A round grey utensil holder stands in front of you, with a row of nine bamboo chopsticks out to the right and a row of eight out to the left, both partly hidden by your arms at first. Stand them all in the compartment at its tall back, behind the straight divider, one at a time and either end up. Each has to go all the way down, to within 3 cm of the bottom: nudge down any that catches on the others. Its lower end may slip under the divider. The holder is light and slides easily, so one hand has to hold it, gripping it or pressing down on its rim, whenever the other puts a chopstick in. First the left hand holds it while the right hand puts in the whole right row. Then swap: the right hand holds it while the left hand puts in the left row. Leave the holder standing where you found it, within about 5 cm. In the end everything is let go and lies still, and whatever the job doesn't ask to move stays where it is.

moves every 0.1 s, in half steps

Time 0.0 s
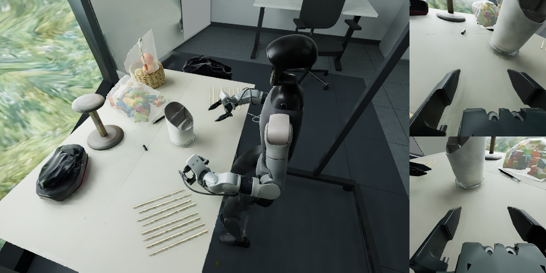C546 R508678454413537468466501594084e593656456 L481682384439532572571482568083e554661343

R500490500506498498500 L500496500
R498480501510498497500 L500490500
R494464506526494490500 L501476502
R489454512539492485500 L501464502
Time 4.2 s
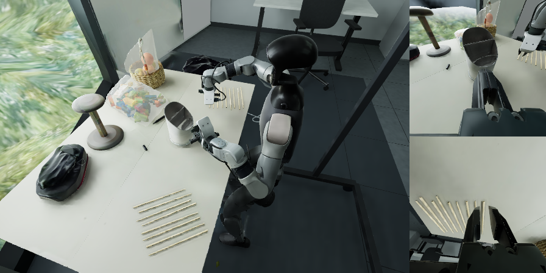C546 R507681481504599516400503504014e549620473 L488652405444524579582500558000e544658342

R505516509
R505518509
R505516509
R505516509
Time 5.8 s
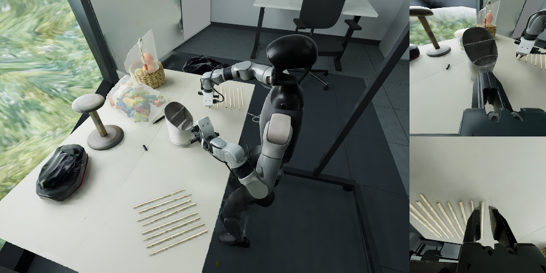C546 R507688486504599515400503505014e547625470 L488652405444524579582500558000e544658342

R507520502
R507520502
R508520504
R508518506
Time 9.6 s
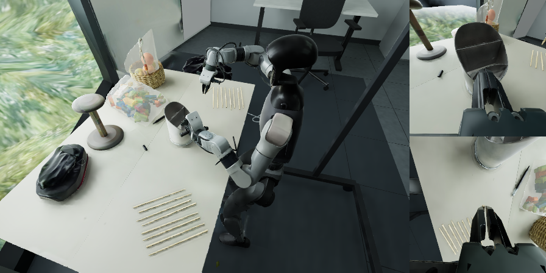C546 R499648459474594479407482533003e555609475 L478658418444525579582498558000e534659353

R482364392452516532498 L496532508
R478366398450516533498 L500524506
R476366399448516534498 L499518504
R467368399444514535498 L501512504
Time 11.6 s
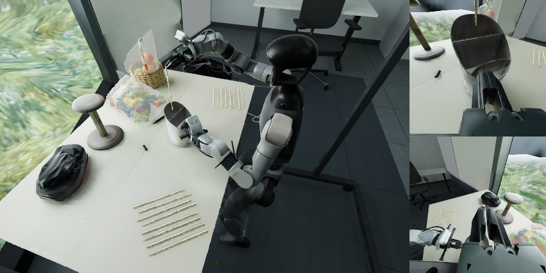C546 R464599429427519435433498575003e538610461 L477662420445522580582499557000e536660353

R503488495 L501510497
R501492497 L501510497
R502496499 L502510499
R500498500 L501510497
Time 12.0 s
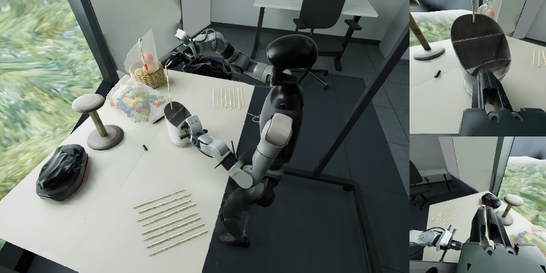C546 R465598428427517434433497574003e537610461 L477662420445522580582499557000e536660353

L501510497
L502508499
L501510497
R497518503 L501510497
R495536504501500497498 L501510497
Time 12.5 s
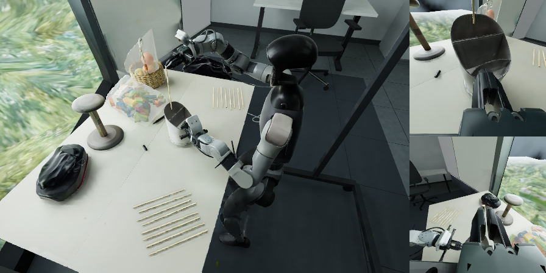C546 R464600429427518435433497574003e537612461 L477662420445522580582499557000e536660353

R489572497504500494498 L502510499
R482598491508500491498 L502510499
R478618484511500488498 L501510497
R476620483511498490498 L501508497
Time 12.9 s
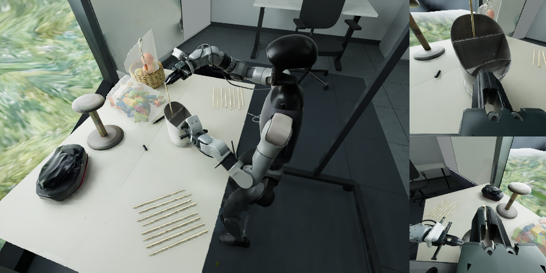C546 R461618427428525435433499574003e537620461 L477662420445522580582499557000e536660353

R478610484510500493498 L501510497
R482602491506500494498 L502510499
R489570493 L502510499
R494548496 L501510497
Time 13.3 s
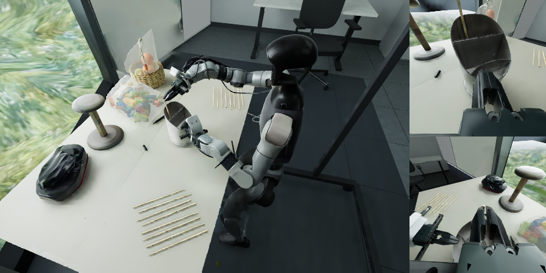C546 R459634426429529436433500575003e537626459 L477662420445522580582499557000e536660353

R499524496503500501514 L501510497
R501512497502500499512 L501510497
R508498504506498500507 L501510497
R516494510510498499500 L502510499
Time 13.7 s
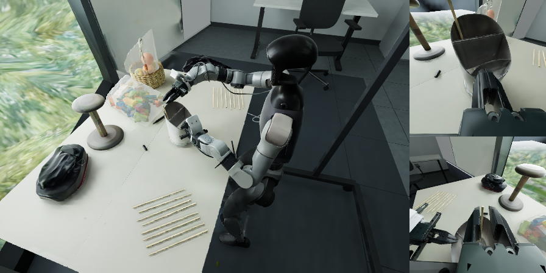C546 R459635426428530437434498575014e538627459 L477662420445522580582499557000e536660353

R534488533522496495500 L502510499
R548482552531496492500 L501510497
R564492576546494485500 L501510497
R572504586555492480500 L502508499
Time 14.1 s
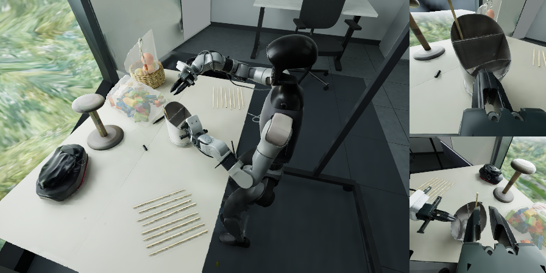C546 R467632438431546444432486572014e543621467 L477662420445522580582499557000e536660353

R574526598561492474500 L501510497
R572542601562492472500 L501510497
R570558601563490467500 L502510499
R569566602562488465500 L502510499
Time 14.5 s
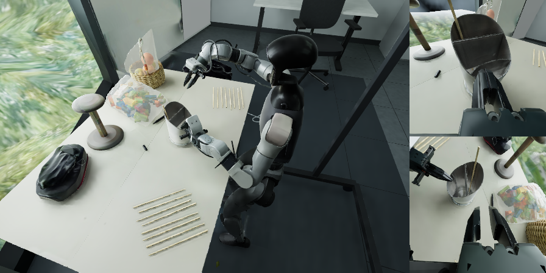C546 R480638456444574463424473560014e549614473 L477662420445522580582499557000e536660353

R567576598559486462500 L501510497
R569584597557486461500 L501510497
R569590591552484460500 L502508499
R569596589550482459500 L502510499
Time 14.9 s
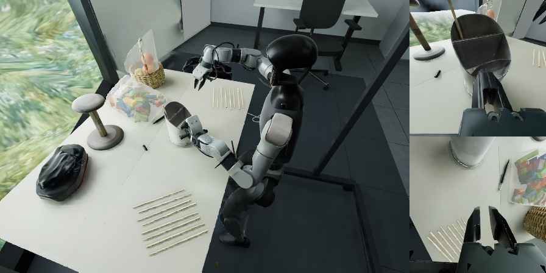C546 R492653471467593486412475541014e553613475 L477662420445522580582499557000e536660353

R571604582545478456500 L501510497
R573608577543476457500 L501510497
R571606565537472459500 L501510497
R568604554531470460500 L501510497
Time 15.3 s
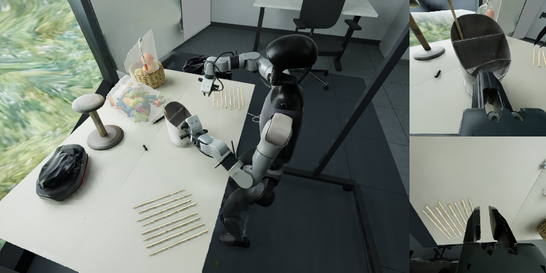C546 R505671482492600506403491521014e554617475 L477662420445522580582499557000e536660353

R555588541523474467500 L501510497
R548574533519476475500 L502510499
R535552524513484483500 L502510499
R527536519509490489500 L501510497
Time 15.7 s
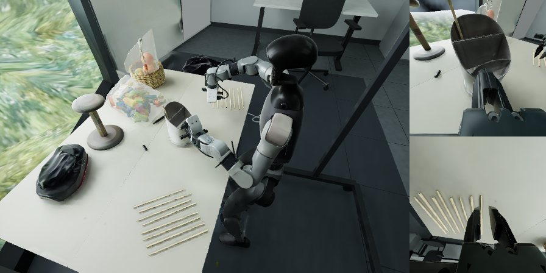C546 R512683486504599515400503506014e554621475 L477662420445522580582499557000e536660353

R514518512504496494500 L501508497
R509510510 L502510499
R507506508 L501510497
R507504508 L501510497
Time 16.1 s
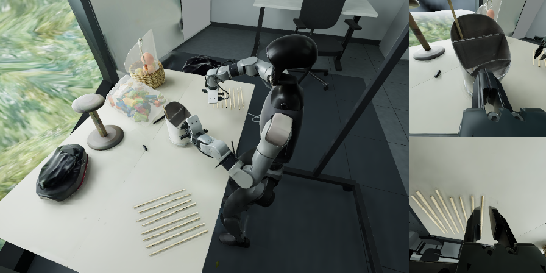C546 R512684487504599515400504504014e554622475 L477662420445522580582499557000e536660353

R507504508 L501510497
R507504508 L502510499
R506504506 L501510497
R503502503 L501510497
L502508499
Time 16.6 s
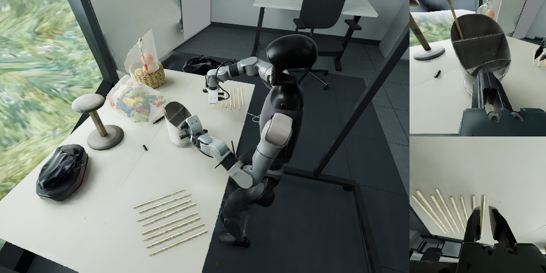C546 R513685488505599516400505504014e554622475 L477662420445522580582499557000e536660353

L501510497
L501510497
L502508499
R501510502 L501510497
R501522504500502500500 L502510499
R501528502 L501510497
R499528503 L501510497
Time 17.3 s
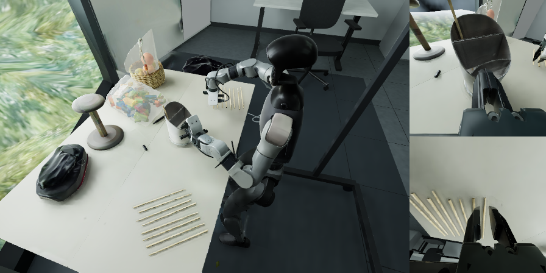C546 R513688488506599516400505506014e553624474 L477662420445522580582499557000e536660353

R499522503 L502508499
R501518502 L501510497
R501510502502500499486 L501510497
R500504500502500499486 L502508499
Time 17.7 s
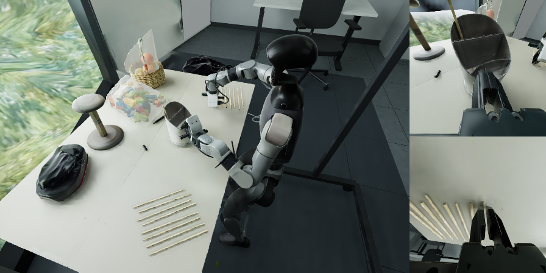C546 R513691488505599516400504506003e552626473 L477662420445522580582499557000e536660353

L501510497
L501510497
L501508497
R499490496498500501498 L501510497
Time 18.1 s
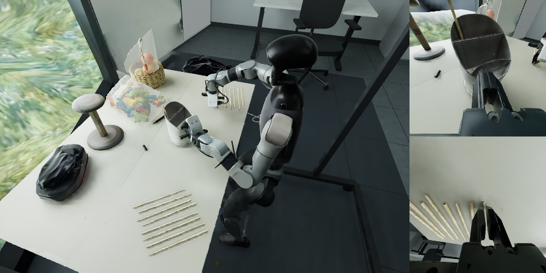C546 R513691488505598517400504506003e552625474 L477662420445522580582499557000e536660353

R494478494495502504498 L502510499
R485450480489508512498 L501510497
R474428466483512520498 L501510497
R470402440478514528498 L502510499
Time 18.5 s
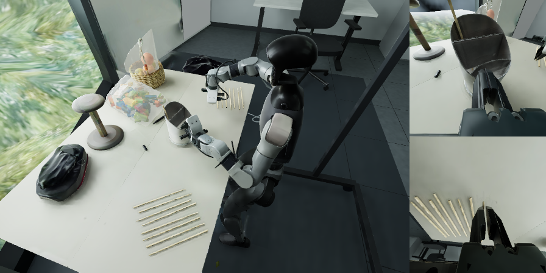C546 R511682486499599512401498511003e555621476 L477662420445522580582499557000e536660353

R470388419472516532498 L501510497
R473380404467516534498 L501510497
R475378397464514533498 L502510499
R477378396462512531498 L501510497
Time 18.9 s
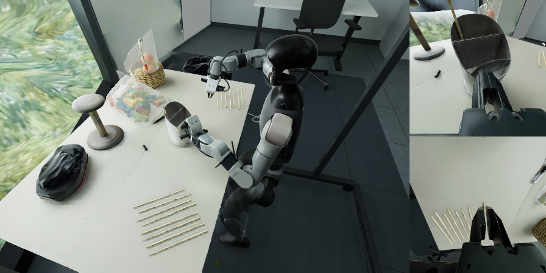C546 R506662471481598496404482522003e560613478 L477662420445522580582499557000e536660353

R478378398460512532498 L501508497
R478380400457512531498 L502510499
R476378400455512531498 L502510499
R475378403454512532498 L501510497
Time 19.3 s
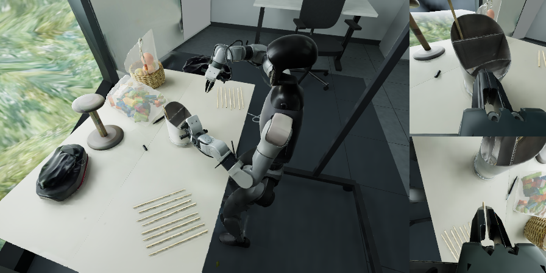C546 R502642454463589475411473536003e560609477 L477662420445522580582499557000e536660353

R473380402451512531498 L501508497
R469382405447510530498 L502510499
R467382410444510529498 L502510499
R458382417442512527498 L501510497
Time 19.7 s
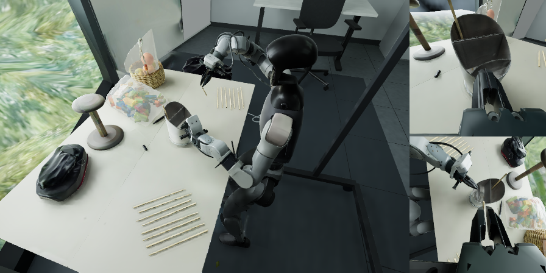C546 R496623437447570453418471550003e554608474 L477662420445522580582499557000e536660353

R452382423439514526498 L501510497
R438390438437516525498 L502510499
R427394450434516523498 L501510497
R411412478438516522498 L501510497
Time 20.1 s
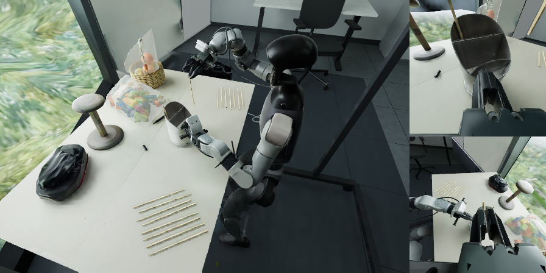C546 R484606424434542437426482565003e543610467 L477662420445522580582499557000e536660353

R399428501443514518498 L502508499
R403452525457512516498 L501510497
R415470536470512512498 L501510497
R445482530484506509498 L502510499
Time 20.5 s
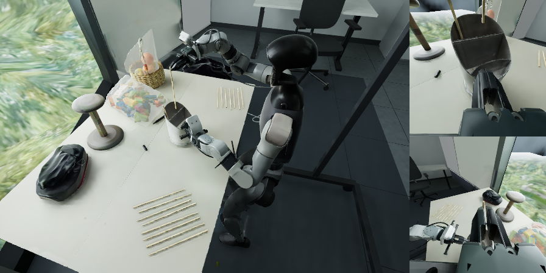C546 R467600428427521435433497574003e538612462 L477662420445522580582499557000e536660353

R466488519492502507498 L501510497
R485488507498500507498 L501510497
R497486497500498506498 L502510499
R501486491500498506498 L501510497
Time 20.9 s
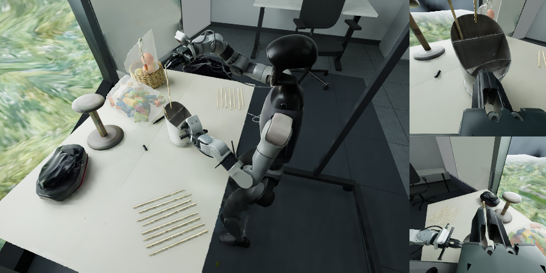C546 R464600431426519436434498575003e537612461 L477662420445522580582499557000e536660353

R503486491 L501510497
R503486491 L501510497
R504486492 L501510497
R503488495 L501510497
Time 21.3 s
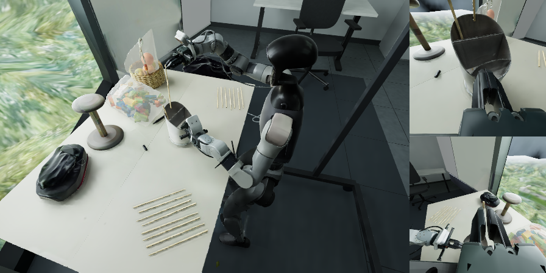C546 R464600430426518435434497575003e537612461 L477662420445522580582499557000e536660353

R503490495 L501510497
R501492497 L502510499
R501496497 L501510497
L501510497
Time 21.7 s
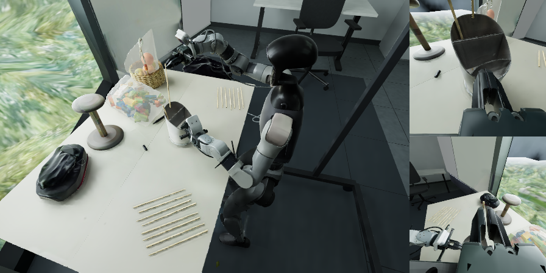C546 R464599430426517435434496575003e537612461 L477662420445522580582499557000e536660353

L502508499
L501510497
L501510497
R500518500 L501508497
R500536500501500497498 L501510497
R494574494504498494498 L501510497
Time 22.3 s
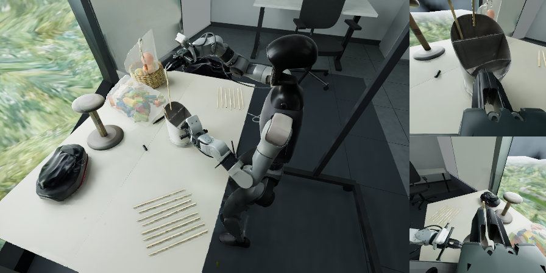C546 R464603430426518435434497575003e537615461 L477662420445522580582499557000e536660353

R486600488508498491498 L502508499
R480622483509500489498 L502510499
R476626485511502488498 L501510497
R477614488511502490498 L501510497
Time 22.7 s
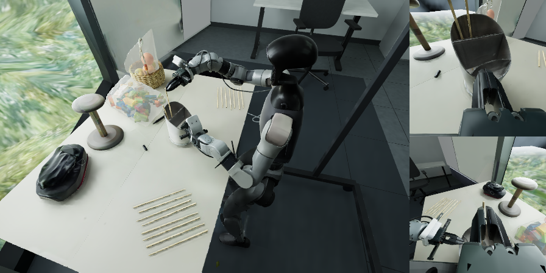C546 R461624426429526434432500574003e537624460 L477662420445522580582499557000e536660353

R479602494511502494498 L501508497
R486576502508502498498 L501510497
R492554502 L502510499
R497528503504500499514 L502508499
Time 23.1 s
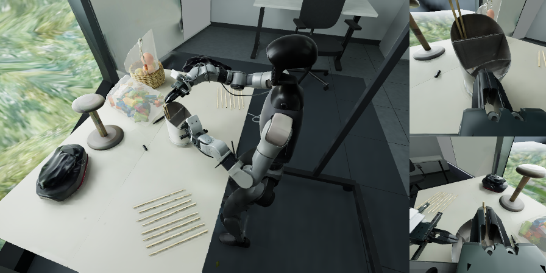C546 R459636425429529436433499574004e537629458 L477662420445522580582499557000e536660353

R499516503504500499512 L501510497
R507504510508500498508 L501510497
R515494514512500498500 L502508499
R534488535526498496500 L501510497
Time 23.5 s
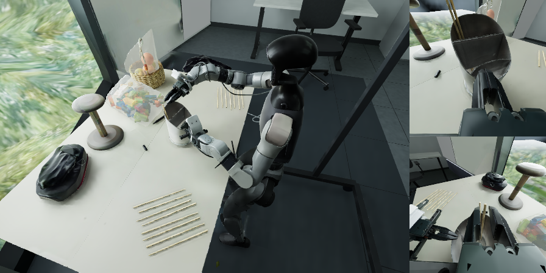C546 R461636427429532437433496574014e539628460 L477662420445522580582499557000e536660353

R548484552538498494500 L501510497
R564492574555498489500 L502508499
R573502582565496485500 L502510499
R575524596570498477500 L501510497
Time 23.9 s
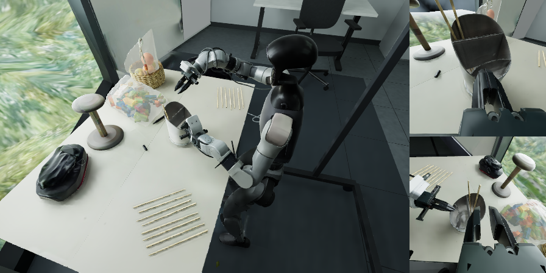C546 R472633441433555450431477568014e545621469 L477662420445522580582499557000e536660353

R576540598571498473500 L501510497
R576556599570498469500 L502510499
R577566601567498466500 L501510497
R576576599561496461500 L501510497
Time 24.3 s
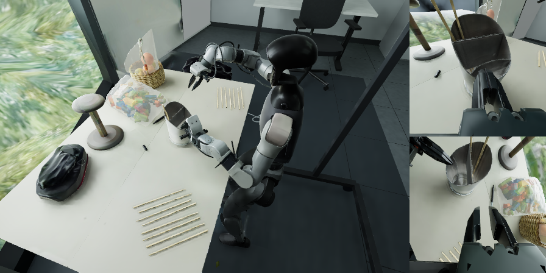C546 R486642457447581476423465554014e552614475 L477662420445522580582499557000e536660353

R576580599557494461500 L502510499
R576588598552490458500 L501510497
R577592595547488457500 L501510497
R579602588542484453500 L501510497
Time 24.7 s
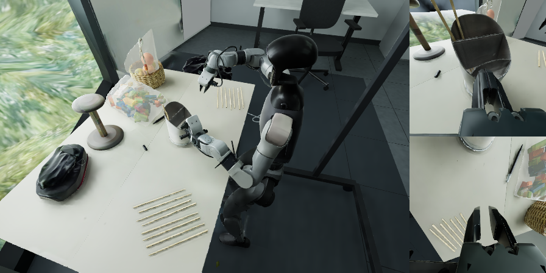C546 R499657472470595499411473537014e557613477 L477662420445522580582499557000e536660353

R580606586537482452500 L501510497
R576604579530478455500 L501510497
R575602575526476456500 L501510497
R563586559518476465500 L501510497
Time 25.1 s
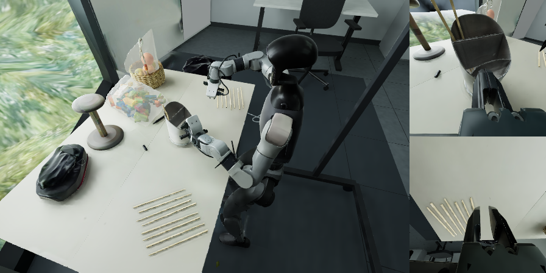C546 R512675483495599511402493519014e558617477 L477662420445522580582499557000e536660353

R555574545514478470500 L501510497
R538550534508486480500 L502510499
R527534525508490485500 L501510497
R517518520506496492500 L501510497
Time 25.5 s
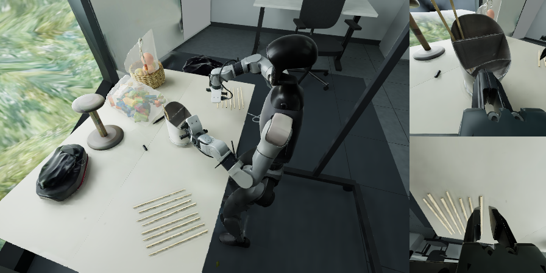C546 R518683486505599514400504508014e558620477 L477662420445522580582499557000e536660353

R512510517505500496500 L501510497
R509506514 L501510497
R509504514 L501510497
R509504514503504497500 L502510499
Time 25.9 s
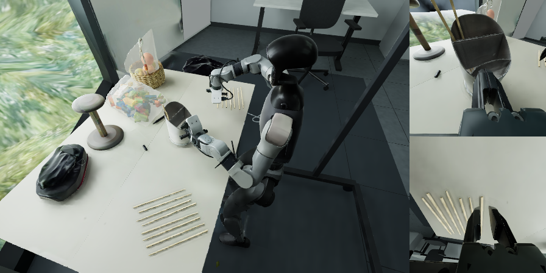C546 R518684487505599515400504507014e558620477 L477662420445522580582499557000e536660353

R509502514503504497500 L501510497
R508502512 L501510497
R506502506 L502510499
R504500505 L501510497
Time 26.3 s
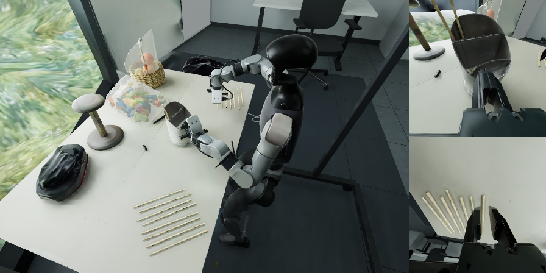C546 R519685488506599516400505508014e558621477 L477662420445522580582499557000e536660353

L501510497
L501510497
L501510497
L501510497
L501510497
R501510502 L501508497
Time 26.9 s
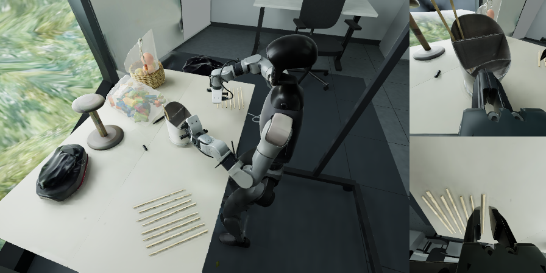C546 R519685488507598516401505509014e558621477 L477662420445522580582499557000e536660353

R501522502 L502510499
R500530500501498502500 L502510499
R497532497 L501510497
R497526497 L501510497
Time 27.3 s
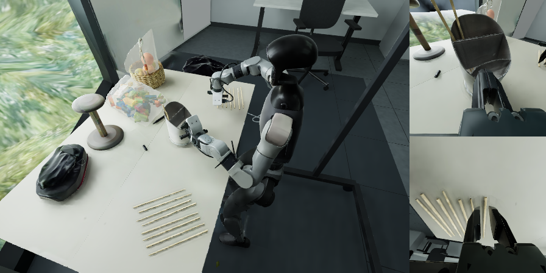C546 R519689489507598516401505509014e558623477 L477662420445522580582499557000e536660353

R497522497 L501510497
R499514496500498500486 L501510497
R499508496500498500486 L501510497
R499504496 L501510497
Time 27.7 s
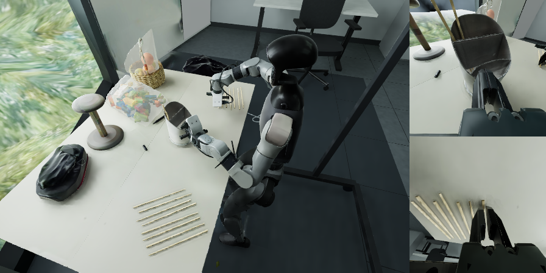C546 R519691489506598517400505508003e558624476 L477662420445522580582499557000e536660353

R498504494 L501510497
R498504494 L501510497
R493492492496500501498 L501510497
R488480489495502504498 L501510497
R481452475488508508498 L501510497
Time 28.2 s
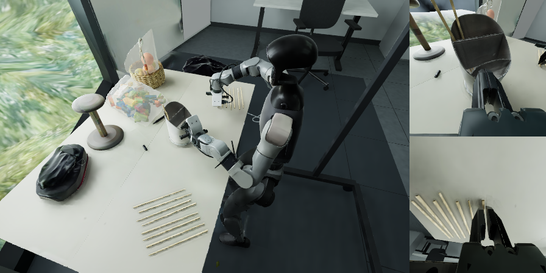C546 R519689489506599516400504509003e558623477 L477662420445522580582499557000e536660353

R475428462483514512498 L501510497
R468404441476518518498 L501510497
R467390423471518522498 L502510499
R467382410468518523498 L501510497
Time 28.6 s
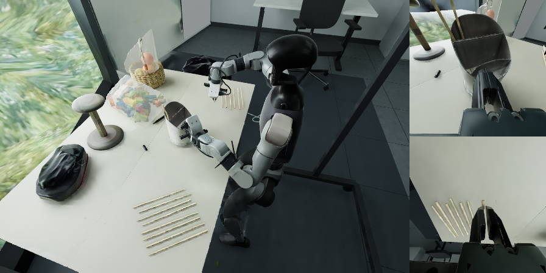C546 R513672479496600504402495519003e560616478 L477662420445522580582499557000e536660353

R469380403464518524498 L501510497
R470382400462518525498 L502508499
R471382402460518526498 L501510497
R470384400458518526498 L501510497
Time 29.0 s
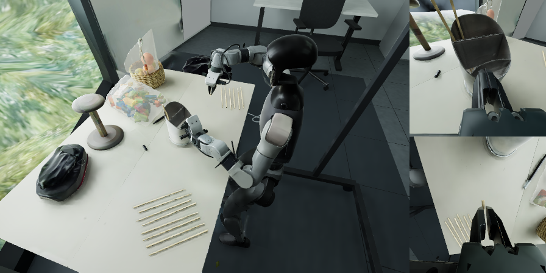C546 R507652463480597485407485533003e560610477 L477662420445522580582499557000e536660353

R469384403457518529498 L501508497
R466386402455516529498 L501510497
R462386403453514530498 L502510499
R459386404448514529498 L502508499
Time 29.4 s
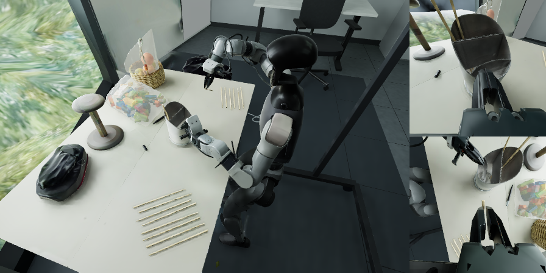C546 R500633447461585464414480546003e556607475 L477662420445522580582499557000e536660353

R456386409447514530498 L501510497
R450388415445516530498 L501510497
R445388421445514530498 L502510499
R434392431443514531498 L502508499
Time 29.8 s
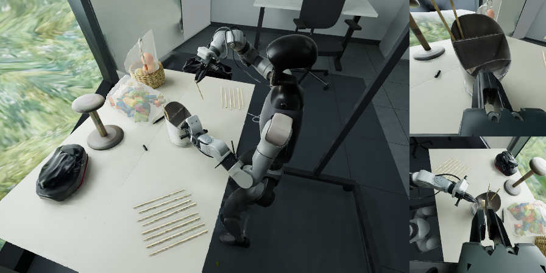C546 R490615431443561445422482560003e547607470 L477662420445522580582499557000e536660353

R427394442441516532498 L501510497
R415408464441514532498 L501510497
R407424486444514529498e467520469 L501508497
R411446512457510524498e481510479 L501510497
